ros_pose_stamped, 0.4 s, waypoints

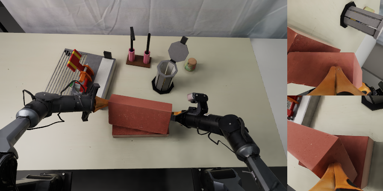R 228 -153 161, 40 60 -69, 16 -79 -59, 0. L 283 95 155, 23 -81 -54, 50 -38 78, 0. Camera 0 1 847, 41 -6 -91, -3 -100 5
right_pose: {position: {x: 0.2277, y: -0.1535, z: 0.1606}, orientation: {x: -0.920, y: -0.007, z: -0.222, w: 0.322}}
right_gripper: {position: 0.0000}
left_pose: {position: {x: 0.2830, y: 0.0952, z: 0.1548}, orientation: {x: 0.830, y: 0.289, z: -0.026, w: 0.476}}
left_gripper: {position: 0.0000}

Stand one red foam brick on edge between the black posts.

right_pose: {position: {x: 0.2180, y: -0.1489, z: 0.1688}, orientation: {x: -0.898, y: -0.121, z: -0.317, w: 0.279}}
left_pose: {position: {x: 0.2685, y: 0.0931, z: 0.1674}, orientation: {x: 0.850, y: 0.156, z: 0.063, w: 0.498}}
